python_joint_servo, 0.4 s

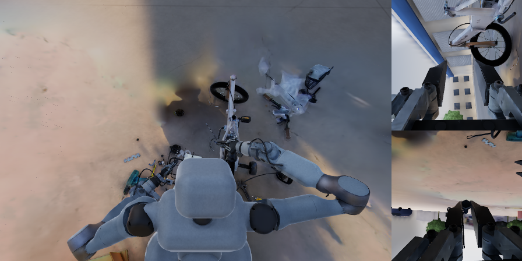R joints -134 -11 79 121 -116 3 18, 432 -105 480, 41 78 -48, -91 41 -12, 11. L joints 86 -38 -5 -100 69 -9 -39, 377 133 347, 71 -70 5, 11 4 -99, 32. Camera -134 27 1565, 51 0 -86, 0 -100 1
right.servo_j([-2.344, -0.185, 1.382, 2.104, -2.028, 0.048, 0.322])
right.gripper.move(0.011)
left.servo_j([1.502, -0.661, -0.079, -1.750, 1.200, -0.149, -0.686])
left.gripper.move(0.032)

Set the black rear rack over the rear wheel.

right.servo_j([-2.284, -0.104, 1.385, 1.974, -2.163, -0.015, 0.526])
right.gripper.move(0.000)
left.servo_j([1.476, -0.575, -0.090, -1.694, 1.086, -0.306, -0.583])
left.gripper.move(0.092)
